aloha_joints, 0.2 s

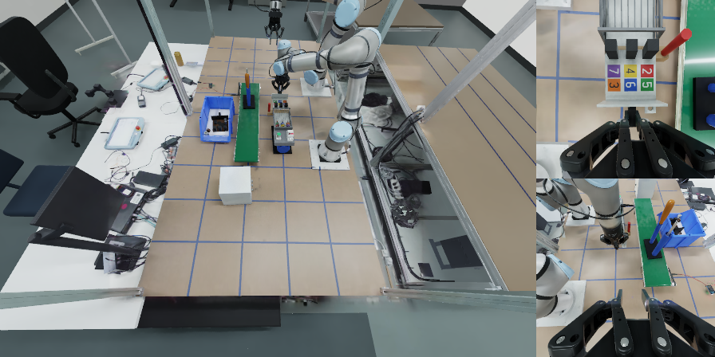R joints 56 -105 103 -73 -66 -125, 395 -345 352, 2 47 -88, 100 -3 0, 40. L joints -132 -107 -100 -66 95 224, 338 -80 147, 0 11 -99, 100 5 1, 15. Camera 461 1142 1032, -4 -49 -87, -100 0 5
[-2.303, -1.867, -1.753, -1.155, 1.660, 3.918, 0.17, 0.982, -1.831, 1.800, -1.274, -1.159, -2.179, 0.45]

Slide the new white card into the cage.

[-2.293, -1.870, -1.790, -1.115, 1.662, 3.928, 0.00, 0.982, -1.831, 1.800, -1.274, -1.159, -2.179, 0.45]
